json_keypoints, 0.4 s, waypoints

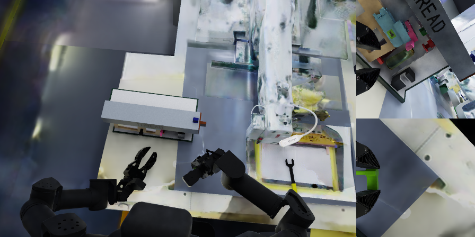R 355 -121 82, 3 18 -98, 70 69 15, 36. L 415 103 98, 89 -43 -17, -45 -72 -53, 32. Camera 62 -41 1441, 37 2 -93, 9 -100 1
{"right": {"points": [351.3, -142.7, 200.0, 334.7, -140.2, 77.9, 374.4, -101.1, 86.3]}, "left": {"points": [309.1, 155.1, 118.0, 403.7, 84.6, 84.0, 427.1, 121.8, 111.6]}}

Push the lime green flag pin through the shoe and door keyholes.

{"right": {"points": [382.8, -65.8, 216.5, 380.9, -40.9, 98.7, 394.2, -26.7, 103.2]}, "left": {"points": [289.7, 127.2, 120.5, 381.2, 55.9, 80.0, 396.1, 66.3, 129.0]}}
